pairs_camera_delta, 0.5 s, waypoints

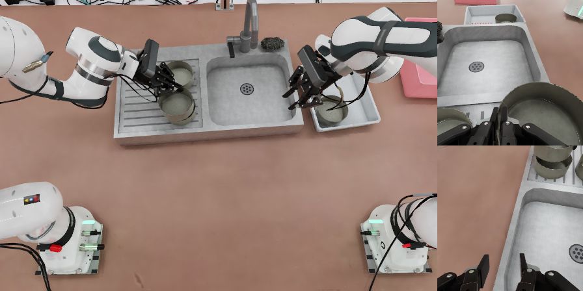R 226 -141 939, -56 47 68, -31 -88 35, 43. L -134 -196 1009, 77 27 58, -4 92 -39, 8. Camera 1037, -1 -36 -93

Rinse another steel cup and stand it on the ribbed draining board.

R: position x=+85 y=-13 z=+24 rotation rx=+0.8 ry=-4.3 rz=-12.1 grip=-1 | L: position x=-92 y=-3 z=-9 rotation rx=+1.7 ry=+0.3 rz=+0.9 grip=-8
